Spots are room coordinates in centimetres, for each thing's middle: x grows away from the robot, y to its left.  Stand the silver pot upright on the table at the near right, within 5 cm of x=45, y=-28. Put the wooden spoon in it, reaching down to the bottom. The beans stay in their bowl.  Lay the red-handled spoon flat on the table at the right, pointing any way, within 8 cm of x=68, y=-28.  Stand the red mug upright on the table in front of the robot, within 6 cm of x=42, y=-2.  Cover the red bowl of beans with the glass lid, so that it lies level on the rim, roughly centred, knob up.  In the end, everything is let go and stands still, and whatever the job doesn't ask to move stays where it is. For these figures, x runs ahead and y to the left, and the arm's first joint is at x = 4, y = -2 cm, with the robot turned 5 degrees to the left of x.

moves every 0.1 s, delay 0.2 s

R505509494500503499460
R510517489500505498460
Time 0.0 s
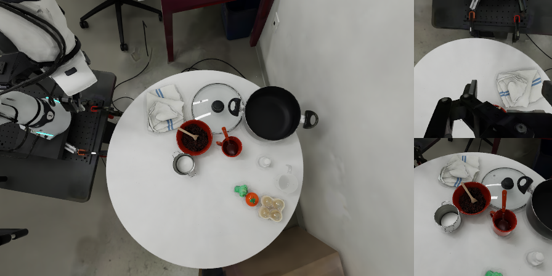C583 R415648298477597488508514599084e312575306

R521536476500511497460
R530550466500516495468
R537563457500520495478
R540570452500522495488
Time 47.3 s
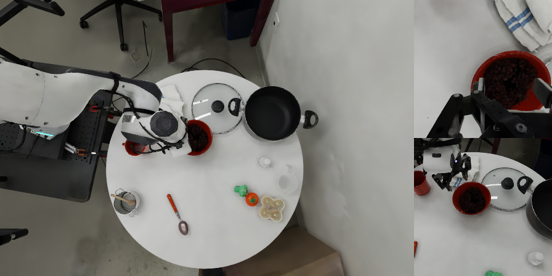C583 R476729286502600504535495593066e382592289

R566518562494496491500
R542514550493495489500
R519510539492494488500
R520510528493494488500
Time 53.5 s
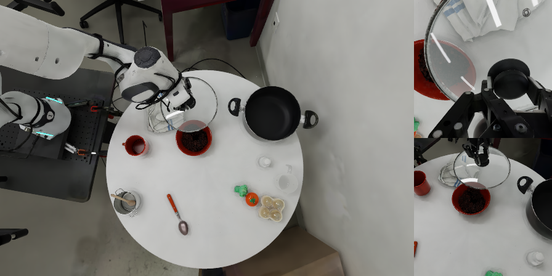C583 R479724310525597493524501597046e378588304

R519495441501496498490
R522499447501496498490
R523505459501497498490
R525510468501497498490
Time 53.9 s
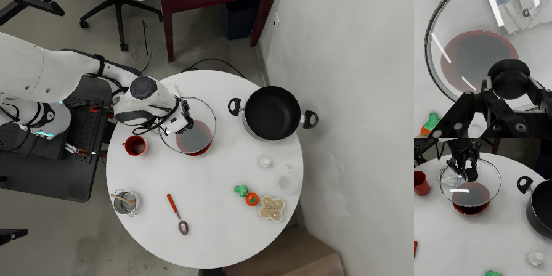C583 R479724289525597492523502597046e377588296

R526508483501497498490
R526504494501496498490
R525500500501496497490
R524496502501497497490
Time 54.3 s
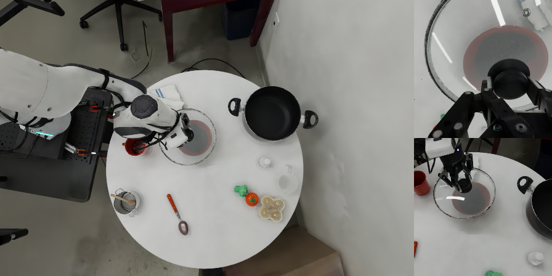C583 R479728281525597492523502597046e379589292

R523495501501497497490
R522495499501497498490
R520496498501498498490
R514498497
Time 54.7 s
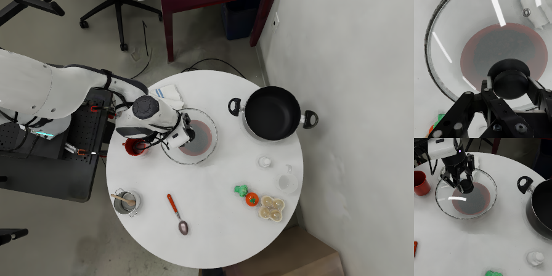C583 R481727282526596493522501598046e380590292

R508500498
R502500499
R499500501
R498499501
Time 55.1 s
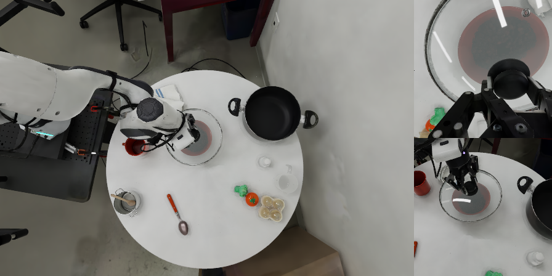C583 R486727281528596494521500598046e382592291

R497499501
R497499500
R497499500
R497499500
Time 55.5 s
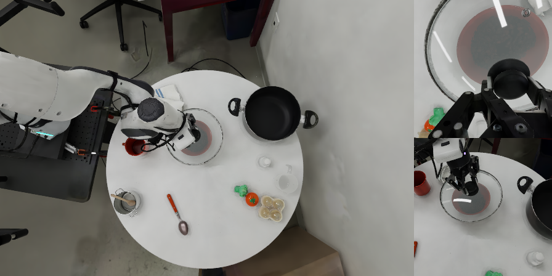C583 R486727281527596494520500598046e382592291

R498505499
R499511498
R499516498
R500519498
R502516498
R504511497
R506506497499500498521
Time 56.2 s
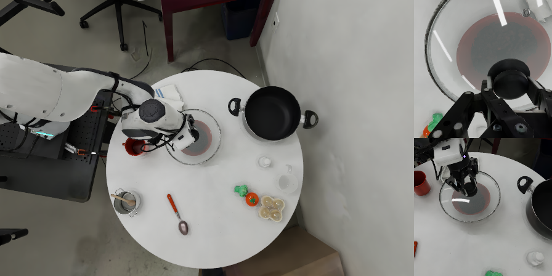C583 R484731281525597495521500598046e383593291

R507503498499500497521
R507501498499500497521
R504502498499500498514
R495496500499500499505
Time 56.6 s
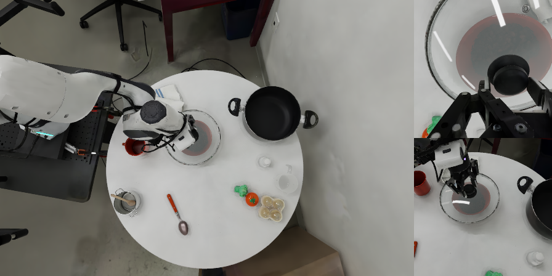C583 R485731281526596495521500598061e384594291

R488488502
R477470505
R465454508
R455442510
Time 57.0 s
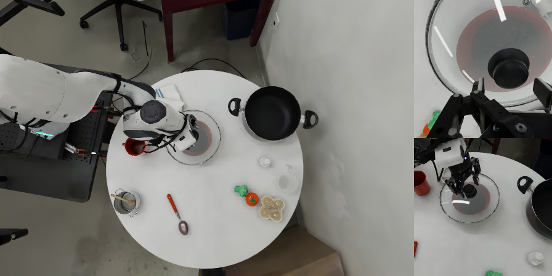C583 R486729281528596494521500598067e381592291

R448436512
R450445511
R454457508
R464477505
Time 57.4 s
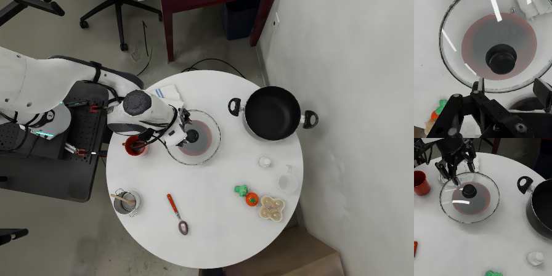C583 R479712283529595494521500598067e370583294

R473492502
R481502501
R485505500
R488505500
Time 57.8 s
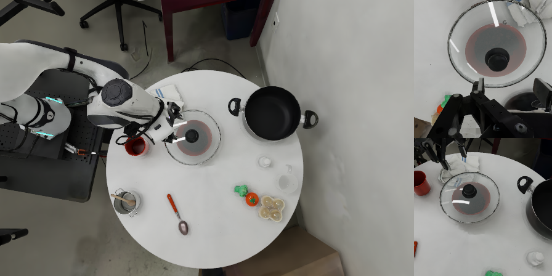C583 R473704284529595493521500598067e360578296

R489504501
R491503501
R494500501
R496499500
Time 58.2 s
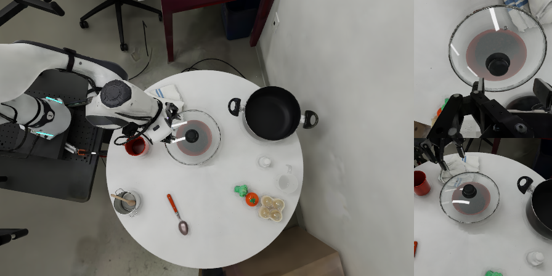C583 R471706284527596494521500598067e359578296

R498498500
hold
hold
hold
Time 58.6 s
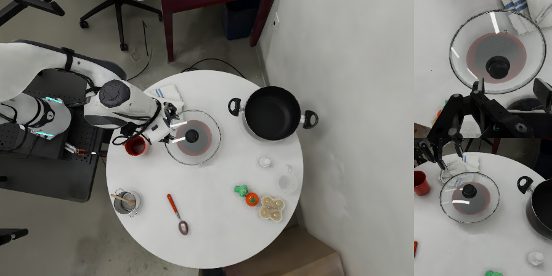C583 R470706285527596494521500598067e358578296

hold
hold
hold
hold
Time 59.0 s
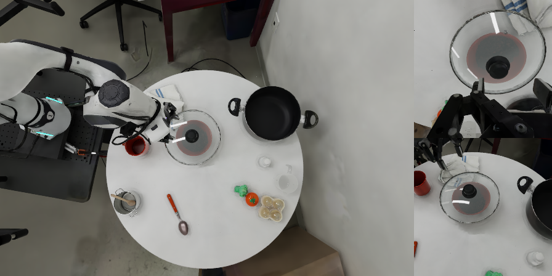C583 R469706285527596494521501598067e358578296

hold
hold
hold
hold
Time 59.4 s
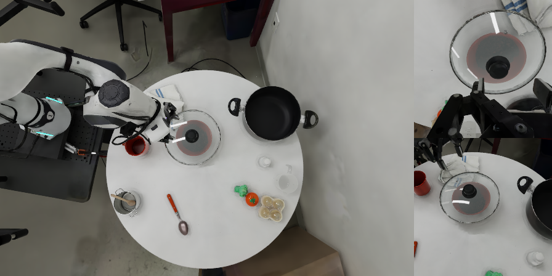C583 R469706285527596494521501598067e358578296

hold
hold
hold
hold
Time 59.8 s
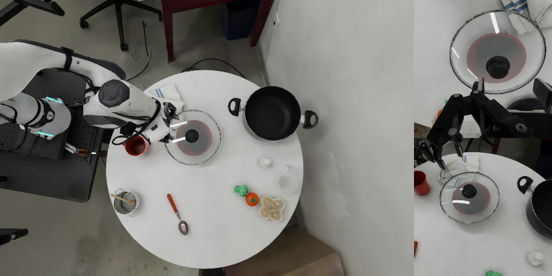C583 R469706285527596494521501598067e358578296

done
